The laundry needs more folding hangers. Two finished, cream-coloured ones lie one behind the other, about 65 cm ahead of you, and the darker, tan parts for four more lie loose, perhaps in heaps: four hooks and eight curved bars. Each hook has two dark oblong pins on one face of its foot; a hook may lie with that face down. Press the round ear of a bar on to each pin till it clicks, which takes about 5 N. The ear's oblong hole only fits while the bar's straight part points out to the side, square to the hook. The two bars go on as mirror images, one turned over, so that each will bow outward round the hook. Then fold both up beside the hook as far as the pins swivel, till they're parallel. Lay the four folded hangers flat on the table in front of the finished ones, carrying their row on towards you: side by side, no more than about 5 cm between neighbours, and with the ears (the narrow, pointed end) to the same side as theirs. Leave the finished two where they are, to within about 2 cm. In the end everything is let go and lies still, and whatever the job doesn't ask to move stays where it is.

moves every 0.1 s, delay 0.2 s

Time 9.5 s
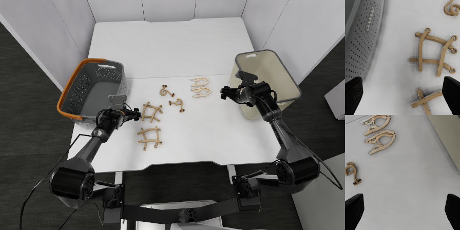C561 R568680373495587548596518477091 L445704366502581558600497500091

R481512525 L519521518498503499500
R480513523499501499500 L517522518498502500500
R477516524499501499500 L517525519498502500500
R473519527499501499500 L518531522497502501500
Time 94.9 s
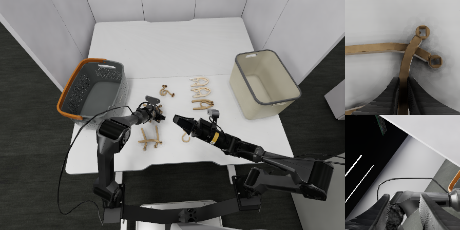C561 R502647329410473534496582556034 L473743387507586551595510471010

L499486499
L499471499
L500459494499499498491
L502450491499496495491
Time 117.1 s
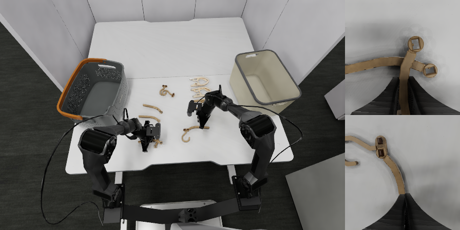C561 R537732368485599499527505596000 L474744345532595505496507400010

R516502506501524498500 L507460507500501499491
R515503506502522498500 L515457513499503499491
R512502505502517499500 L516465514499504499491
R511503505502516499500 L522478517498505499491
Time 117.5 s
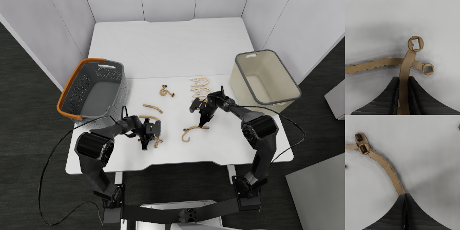C561 R542733369488599502552505585000 L475737346532595505496506400010

R511504505502515499500 L527489521498506499491
R511506505502516499500 L532496524497507500491
R509504504502512499500 L523499517497505500491
R506502504502507499500 L523504517497505500491
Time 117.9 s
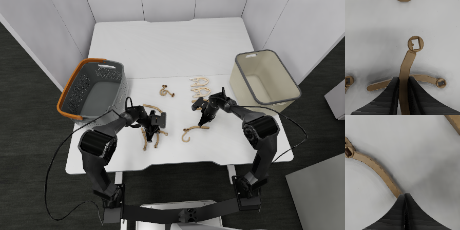C561 R545735369491599504566503575000 L484730353534594502491505401010

R504500503502503500500 L525508519497506500491
R502499503 L529511521497507500491
R502499502 L523508516497506500491
R502499502 L518508512498504500491
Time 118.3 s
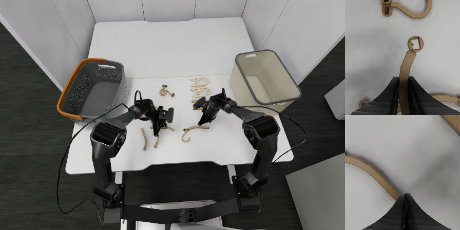C561 R546736370492599506572502569000 L492733360535594497485502401010

R502499502 L515508510498504501491
R502499502 L513508509498503501491
R501500501 L511507508499503500491
L508505506
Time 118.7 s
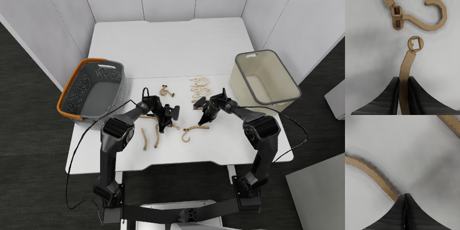C561 R546736370491599507572502569000 L499737364535593493480500402010

L506504505499502500491
L506502505
L507502505499502500491
L507501504
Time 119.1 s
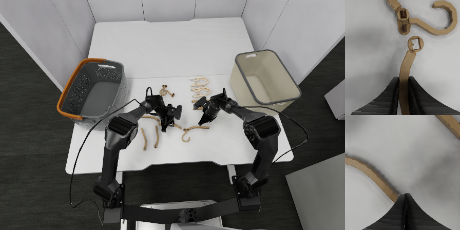C561 R547736371491599507572501569000 L501740366535593491479498402010

L506501504
L504499502
L502498502
L501497501
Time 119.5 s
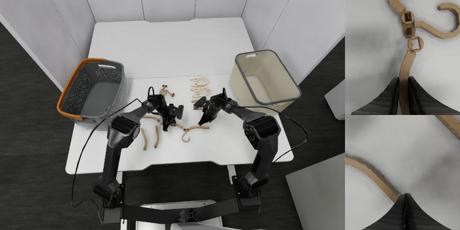C561 R547736371491599507572501569000 L503742368535593490478498403010

L500496501
L500496500
L500496501
L500497501
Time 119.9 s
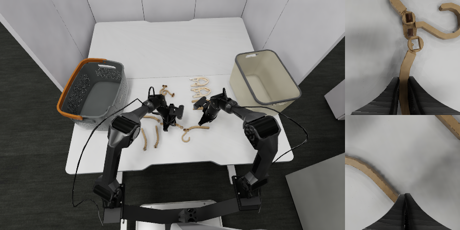C561 R547736371491599507572501569000 L504742368535593490477498403010

L500498501
hold
hold
L503501500501502501491
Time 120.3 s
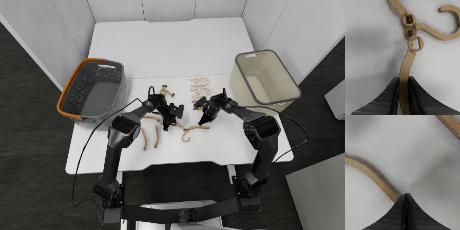C561 R547736371491599507572501569000 L504741368535593489477498403010

L507503501501503501491
L509505500501503502491
L508506499500502502491
L507506499500502502491
L507506500
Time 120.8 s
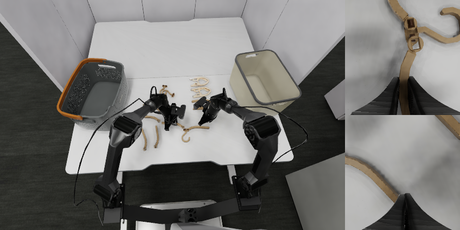C561 R547736371491599507572501569000 L506742368534594490475499403010

L507506500500502501491
L504504500
L502503499
hold
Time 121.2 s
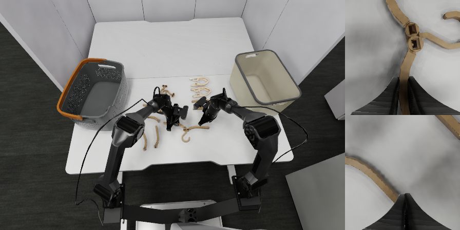C561 R547736371491599507572501569000 L508743368532594489473498404010

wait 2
L499503499
L499505497
L499506498
L499507498
L500507500
L500508500
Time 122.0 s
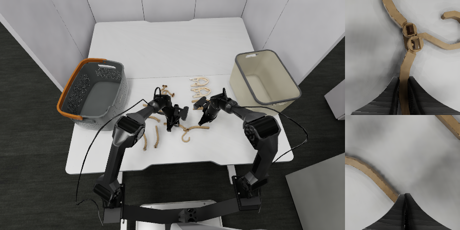C561 R547736371491599507572501569000 L508744368532594488472497404010

L501508501
L501508501
L499512498500499501491
L498516496498500503491
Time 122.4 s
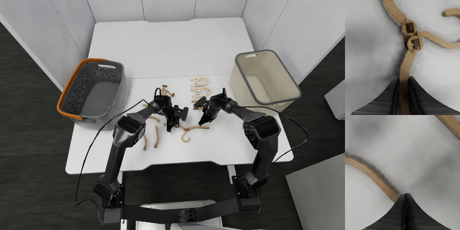C561 R547736371491599507572501569000 L508746368531594488473497404010

L496519493496500504491
L494522491495500504491
L494522491495500504491
L493524490494500504491
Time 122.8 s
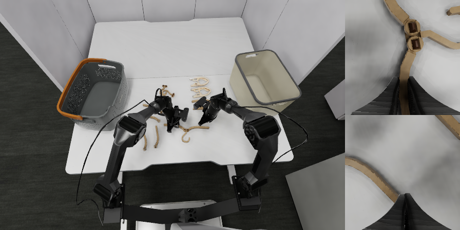C561 R547736371491599507572501569000 L508747368530594488473496404010

L492526489493500504491
L491529487493500504491
L490531487492500505491
L490532486492500505491
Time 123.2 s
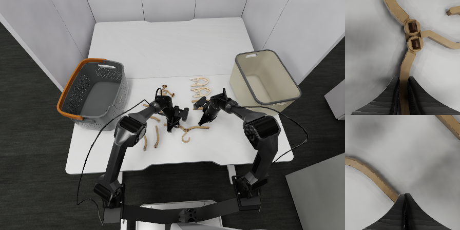C561 R547736371491599507572501569000 L508747368530594487472495404010

L490532486495500505491
L490531486499500504491
L489531485501500504491
L490530486503501504491
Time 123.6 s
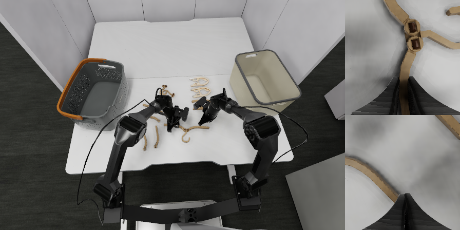C561 R547736371491599507572501569000 L508747368530594486473495404010

L490530486501501504491
L490529486498501504491
L490529485496501505491
L490529486495501505491
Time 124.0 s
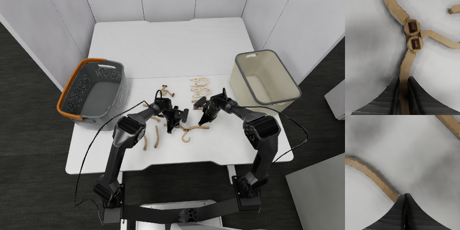C561 R547736371491599507572501569000 L508747367531595493474501404010

L490530486495501505491
L490530485495501505491
L490530485495501505491
L490530485495501505491
R499512502499500499500 L494522490494501502491
R498523504 L497514495492501500491
R498531505 L498506498494501499491
R498533505 L501498503497501498491
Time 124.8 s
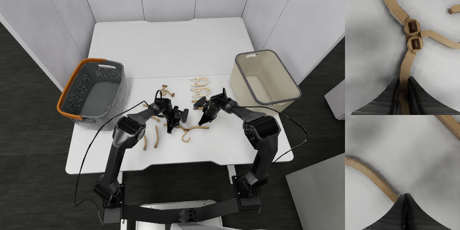C561 R546737371492599507572501569000 L508747367531595492473501404010

R499528503 L501495502
R499522502 L500492502
R501514494 L500493502500498498491
R502509488500500500500 L501495502
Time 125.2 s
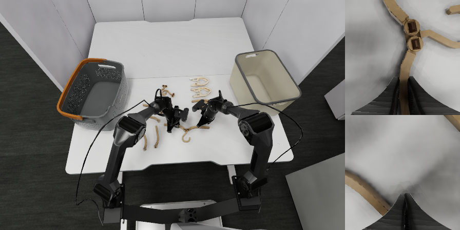C561 R546745372492599507573501569000 L509747368531594489472498404010

R505506482501501501500 L503495503501496498491
R507501481502502502500 L505495503501495498491
R509501476503502504500 L508494503501492498491
R509501473505502505500 L511494502501490499491
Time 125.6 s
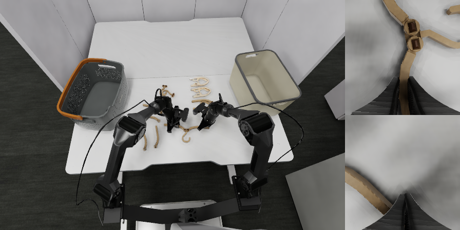C561 R547748369492599508573501569000 L509747367531594489473497404010

R506500466506503506500 L514494502501488498491
R503500461507504507500 L516494503501487498491
R500500473505503506500 L512494504502490498491
R494499474507503506500 L512494504502489499491
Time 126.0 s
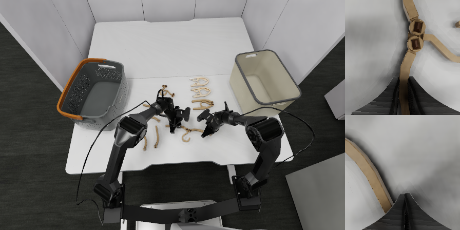C561 R551748359488598513574500567000 L511747367532594490482496402010

R488499471508503507500 L514494505502487499491
R483499468509503508500 L517493505502485499491
R481500471509504508500 L519493506503485498491
R480499479510505508500 L519493507503485498491
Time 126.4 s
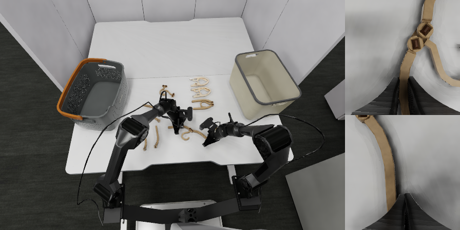C561 R550748348482596521575500566000 L515747367532595494494495400010

R479498486510506508500 L519493507503484498491
R478498492510506508500 L520493507503484498491
R477498497510506508500 L520495506503484498491
R476499504510505507500 L520496506503484498491
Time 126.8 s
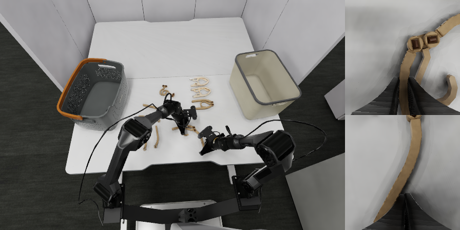C561 R544747340474591531578500563000 L520746367532595500509497400010

R475501509510505507500 L519497506502484499491
R477502514508505506500 L518497505502486499491
R480502517508505506500 L516497505502487499491
R483500519507504505500 L514497505502489498491
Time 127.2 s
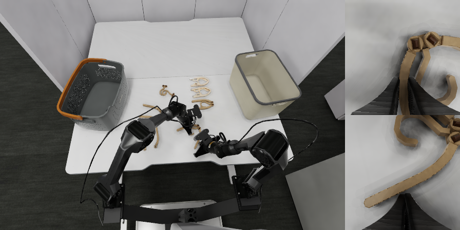C561 R536747341469585542580499560000 L526745368531595506526498403010

R485500519506504505500 L513496505502491498491
R490500513503502503500 L509500505502494498491
R493500508 L506503505502497498491
R498496500 L504502504
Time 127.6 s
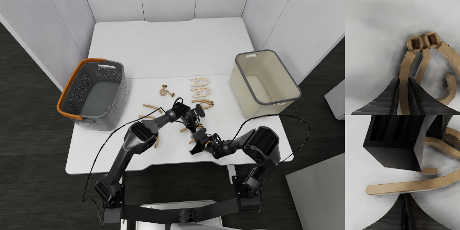C561 R532747346467580549583500556000 L529745368529595510536498407010

R502493495 L503500504
R503493494 L503499504
R504493492 L503498503
R504494492 L503498503
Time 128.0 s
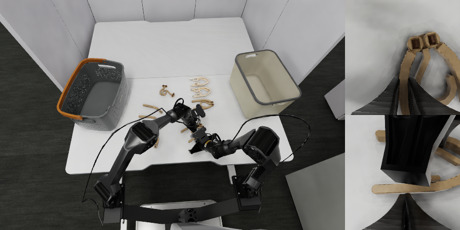C561 R531746346465579551583500556000 L530746368529595510537499407010

R504494492 L502499503
R504495493 L502499501
R504495493
R504495493
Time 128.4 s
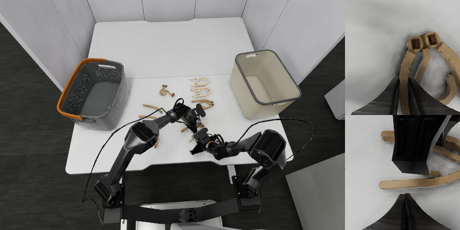C561 R532743344465579551583500556000 L530746369530595512538500407010

R503496494
R502499496
R501501497
R501501497
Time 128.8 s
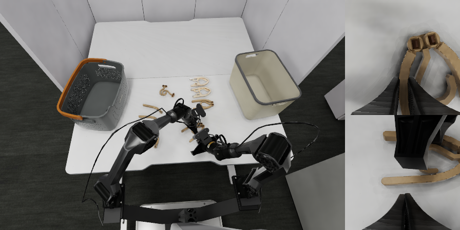C561 R533741343465579551583500556000 L531746369530595512538500407010

R501501497
R501501498
R500502498
hold
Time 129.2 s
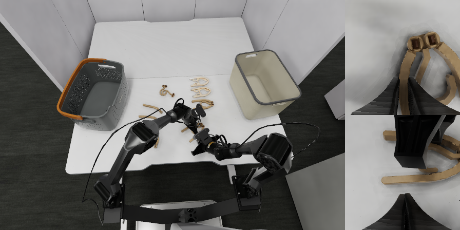C561 R533741342465579551583500556000 L531746369530595512538500407010

hold
hold
hold
L500500500500500500514
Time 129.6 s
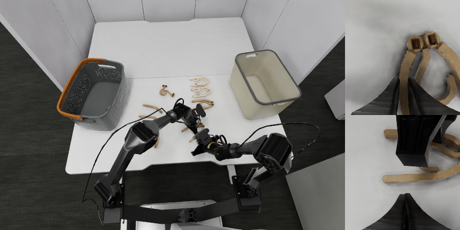C561 R533741342465579550583500556000 L531746369530595512538500407010

L499500500500500500510
L500500500500500500507
hold
hold
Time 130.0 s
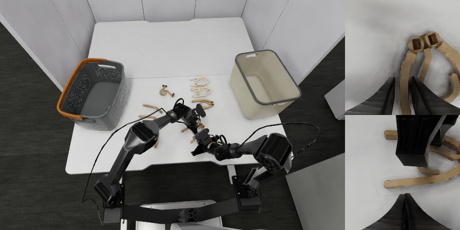C561 R533741342465579550583500556000 L530746369530595512538500407019

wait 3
L500486500
L500472501
R494494502501494498540 L493464510501496499540
R488487504502488497540 L486460520502492498540
R486485505502487497540 L484468522503491499540
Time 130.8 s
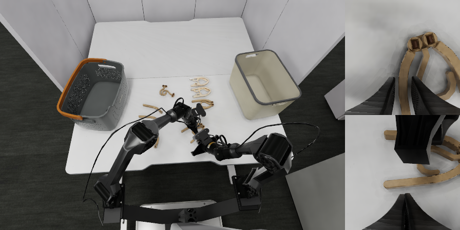C561 R533741342465579550582500557006 L531743369530595511538499408026

R485483508503486497540 L477478529503488499537
R485484508503485496540 L472484534503486499524
R486485508503485496539 L471486535504486499509
R487485508502484496522 L470486538504484498500
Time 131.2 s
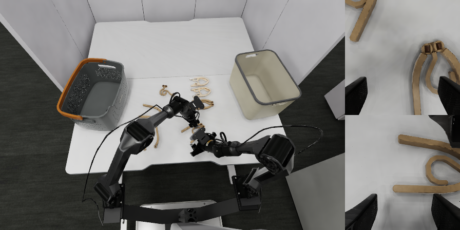C561 R530739342463581545573496568069 L527734374531594516547500412085

R488486509502484495508 L470486540505484497500
R489486509502484495500 L472487537505485497500
R490487509503483494500 L471488539506485497500
R491488509503483494500 L470488540506484497500
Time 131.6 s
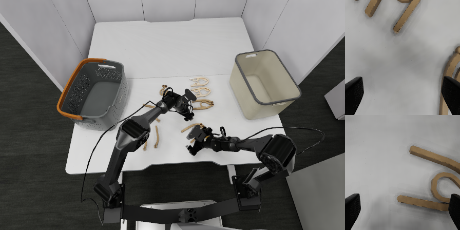C561 R526736343460583539561492579099 L518732384530593523561500421089

R492490508503484494500 L471489539506485497500
R494492508502484493500 L470491539506485497500
R495493508502483492500 L468494540506484496500
R497494509502484493500 L469497538506485497500
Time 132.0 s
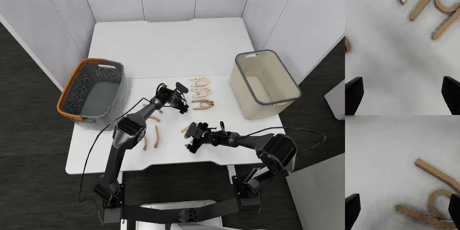C561 R523733345458584534546488588099 L510730395528590532573501432089

R498495509501484493500 L468501538506485497500
R498496509501484492500 L467505538505485497500
R498496508501485493500 L468506536505485497500
R500496509501484492500 L467508537505485497500
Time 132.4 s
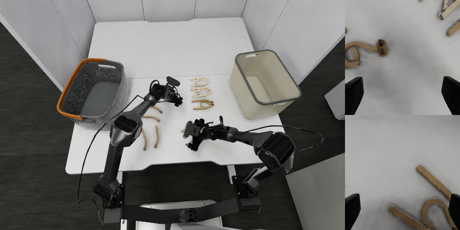C561 R522732347459587527528484595099 L500729405526587541584501445089

R502496510501482492500 L466509537505485497500
R503497510500484493500 L469510533505487497500
R504498511500482492500 L478507523504492499500
R505498512499480490500 L488503513503496500500
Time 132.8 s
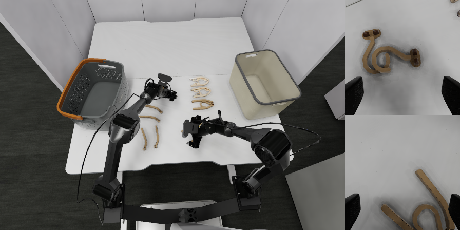C561 R522732349462590520511482598099 L491732415522584549592499460089

R508499513499477489500 L493500508
R510500513498477489500 L497499505
R513502513497476489500 L497499505
R514503512497476489500 L497499505
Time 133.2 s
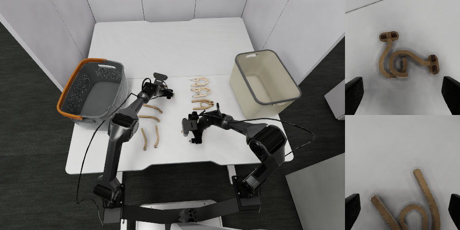C561 R523732352467594511488484598099 L487733419520583551594499465089

R516504512496477490500 L497500504
R516504511495480491500 L497500502
R514503509496484493500 L498501501
R512503507497488494500
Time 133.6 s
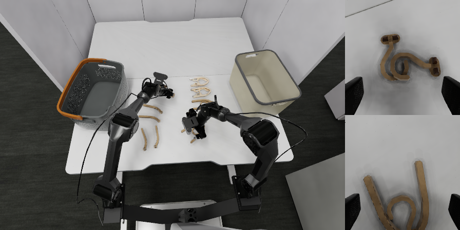C561 R526734356476597501462490592099 L487733419520583553594500465089

R511503505497490495500
R510503505497491496500
R510503505497492496500
R509503506497492496500
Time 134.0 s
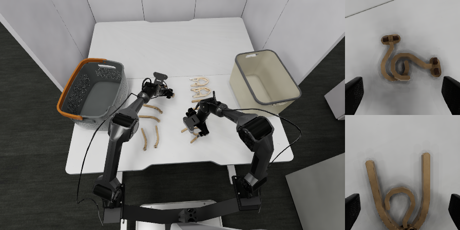C561 R529736358481598494450496587099 L487733420520583553594500465089

R509503505497493496500
R507501504498495497500
R506499503499497498500
R504498503
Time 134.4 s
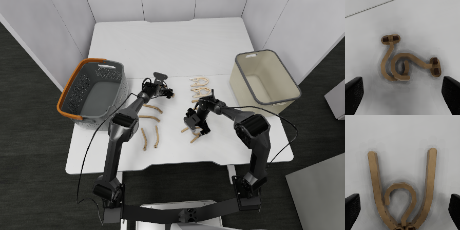C561 R531738359485598489444501583099 L487733420520583553594500465089

R504497503
R504497503
R504497503
R503498502
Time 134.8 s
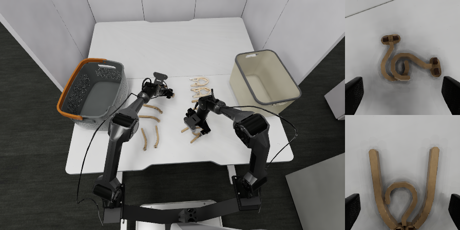C561 R531738359486598488443502582099 L487733420520583553594500465089

R502499501
hold
hold
hold
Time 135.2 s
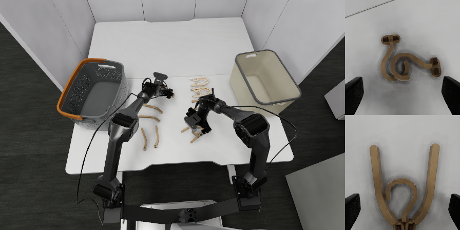C561 R532738360487598488442502581099 L487733420520583553594500465089

hold
R499512499502499500500
R497524499504497500500
R497529498504498500500
R497529498502498500500
R497520498
R498514498
R498508498
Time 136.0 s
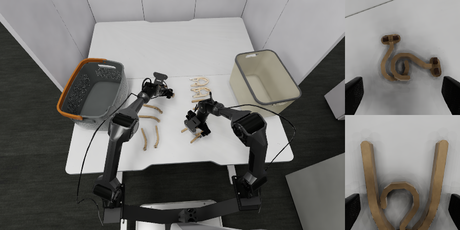C561 R532745360487599491441500580099 L487733420520583553594500465089

R498505497
R498503497
R498503497
R498503497
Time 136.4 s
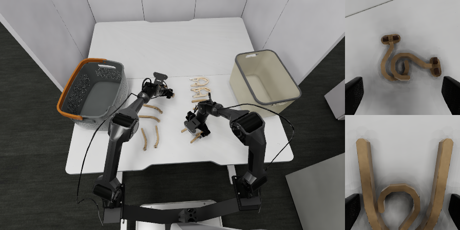C561 R532747360488599491440500580099 L487733419520583553594500465089

R498503497
R498502497500500501460
R498501498500500501460
R499500499500501501473
R499500500500501501492
R499500499500501500492
